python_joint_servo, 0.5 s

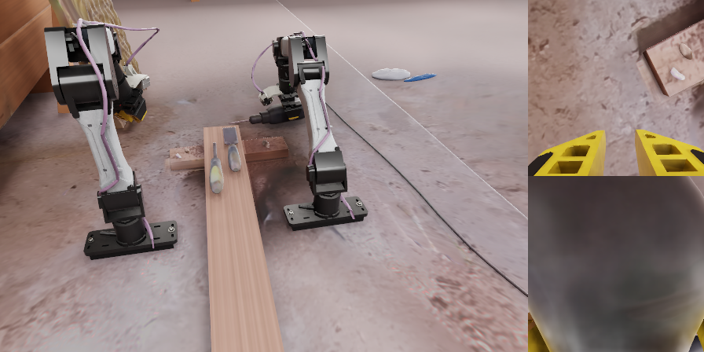R joints -3 144 129 -65 6 -94, 525 -269 48, 17 -11 -98, 99 3 17, 85. L joints 4 83 69 -58 10 27, 315 222 168, 32 -16 -93, -43 -90 1, 20. Camera -666 57 632, 80 -16 -58, -20 -98 0
right.servo_j([-0.045, 2.508, 2.253, -1.141, 0.097, -1.645])
right.gripper.move(0.085)
left.servo_j([0.069, 1.449, 1.208, -1.012, 0.179, 0.478])
left.gripper.move(0.020)

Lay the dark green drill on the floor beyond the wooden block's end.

right.servo_j([-0.044, 2.567, 2.306, -1.084, -0.006, -1.680])
right.gripper.move(0.045)
left.gripper.move(0.021)
